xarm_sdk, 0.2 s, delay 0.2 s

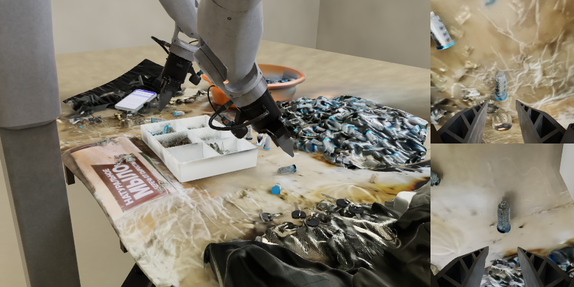R 453 -252 54, 54 -18 -82, 32 95 0, 28. L 371 193 52, -40 16 -90, -39 -92 1, 28. Camera -125 -849 396, 51 77 -37, 83 -55 0
right.set_servo_cartesian([452.7, -252.5, 54.2, 179.9, 34.9, 161.2])
right.set_gripper_position(301)
left.set_servo_cartesian([370.8, 192.5, 51.7, 179.5, 25.2, -23.2])
left.set_gripper_position(304)

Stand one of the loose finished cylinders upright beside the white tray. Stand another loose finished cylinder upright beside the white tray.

right.set_servo_cartesian([452.2, -253.5, 47.4, 179.9, 34.9, 161.1])
right.set_gripper_position(303)
left.set_servo_cartesian([371.4, 194.5, 45.7, 179.8, 25.3, -23.1])
left.set_gripper_position(309)
